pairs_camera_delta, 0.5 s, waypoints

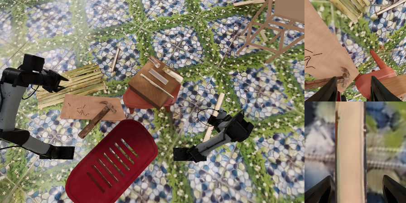R 487 138 1191, 20 -18 96, 91 39 -11, 67. L -482 -99 843, 29 2 96, 44 -89 -11, 44. Camera 1199, 0 -27 -96

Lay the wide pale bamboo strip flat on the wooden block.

R: position x=-4 y=-4 z=+2 rotation rx=+0.4 ry=-0.4 rz=+0.5 grip=-11 | L: position x=+0 y=+0 z=+0 rotation rx=+0.1 ry=+0.0 rz=+0.0 grip=+1
